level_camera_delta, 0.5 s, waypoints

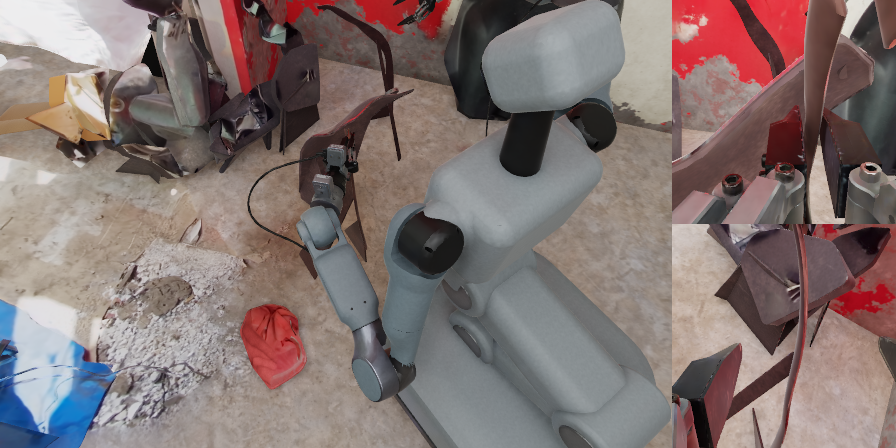R 193 904 1291, -77 63 10, -16 -34 93, 70. L 41 929 817, 27 1 96, 95 -13 -27, 9. Camera 1460, 0 86 51, 100 0 0

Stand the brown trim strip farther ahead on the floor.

R500500500500500500501 L304503497500503501491
